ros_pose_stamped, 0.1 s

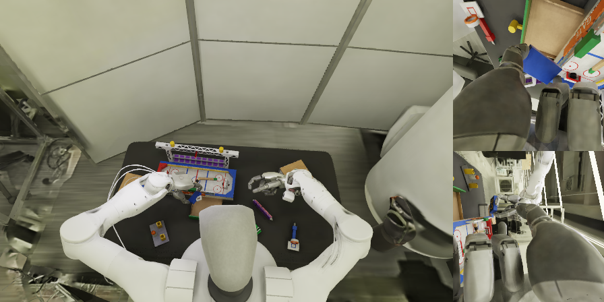R 423 -90 220, -59 80 -6, -60 -39 70, 28, tips -49 -72 197, -46 -108 197, -28 -73 99, -8 -77 94, 10 -84 84. L 405 189 153, -6 -19 -98, 84 -54 6, 60, tips -57 59 197, -56 131 196, -28 77 99, -7 79 94, 11 85 83. Camera -85 15 1320, 54 2 -84, 7 -100 2
right_pose: {position: {x: 0.4235, y: -0.0897, z: 0.2197}, orientation: {x: -0.476, y: 0.550, z: 0.685, w: 0.053}}
right_gripper: {position: 0.0283}
right_thumb: {thumb_x: -0.0494, thumb_y: -0.0720, thumb_z: 0.1971}
right_index: {index_x: -0.0464, index_y: -0.1080, index_z: 0.1974}
right_middle: {middle_x: -0.0283, middle_y: -0.0732, middle_z: 0.0993}
right_ring: {ring_x: -0.0083, ring_y: -0.0771, ring_z: 0.0941}
right_little: {little_x: 0.0102, little_y: -0.0845, little_z: 0.0841}
left_pose: {position: {x: 0.4050, y: 0.1892, z: 0.1528}, orientation: {x: 0.876, y: 0.472, z: -0.073, w: 0.072}}
left_gripper: {position: 0.0597}
left_thumb: {thumb_x: -0.0566, thumb_y: 0.0591, thumb_z: 0.1970}
left_index: {index_x: -0.0562, index_y: 0.1311, index_z: 0.1959}
left_middle: {middle_x: -0.0282, middle_y: 0.0767, middle_z: 0.0991}
left_ring: {ring_x: -0.0074, ring_y: 0.0791, ring_z: 0.0939}
left_little: {little_x: 0.0112, little_y: 0.0854, little_z: 0.0834}

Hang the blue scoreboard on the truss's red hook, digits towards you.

right_pose: {position: {x: 0.4146, y: -0.0593, z: 0.2178}, orientation: {x: -0.377, y: 0.485, z: 0.787, w: 0.057}}
right_gripper: {position: 0.0269}
right_index: {index_x: -0.0464, index_y: -0.1081, index_z: 0.1974}
left_pose: {position: {x: 0.4079, y: 0.1921, z: 0.1838}, orientation: {x: 0.833, y: 0.494, z: -0.206, w: 0.142}}
left_gripper: {position: 0.0168}
